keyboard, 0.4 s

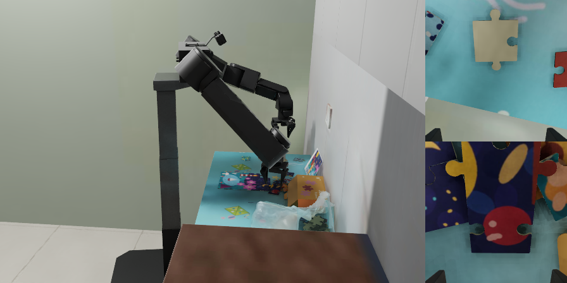R 257 759 1573, 0 100 1, 94 0 -35, 61. L 352 687 1969, 0 100 -1, -98 -1 -18, 59. Base. Camera 811, 0 34 94, 100 0 0

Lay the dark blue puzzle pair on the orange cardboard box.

R> d2 f14 w1
